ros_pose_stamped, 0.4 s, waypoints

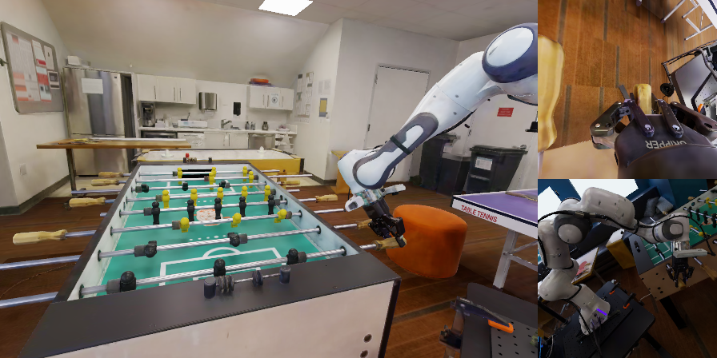R 398 -322 73, -58 -15 -80, -76 46 46, 38. Camera 263 575 481, 60 -76 -26, -78 -63 6
pose: {position: {x: 0.3985, y: -0.3223, z: 0.0734}, orientation: {x: 0.509, y: -0.800, z: -0.097, w: 0.303}}
gripper: {position: 0.0377}

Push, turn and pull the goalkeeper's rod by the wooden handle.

pose: {position: {x: 0.4198, y: -0.2841, z: 0.0751}, orientation: {x: 0.508, y: -0.801, z: -0.118, w: 0.294}}
gripper: {position: 0.0181}
